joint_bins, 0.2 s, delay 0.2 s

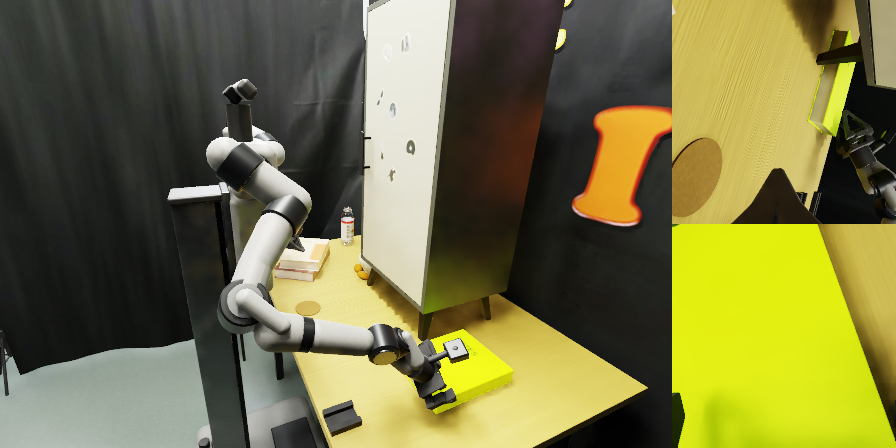R joints 40 52 28 -113 66 27 -4, 355 -426 52, 74 5 -67, -21 -93 -30, 90. L joints 1 111 -67 -133 115 -5 -42, 194 207 155, 58 -68 -45, 29 -34 89, 0. Camera -110 -893 672, 35 87 -34, 93 -37 0

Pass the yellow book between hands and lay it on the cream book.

130 117 129 121 123 132 133 254 131 119 128 124 123 124 137 0
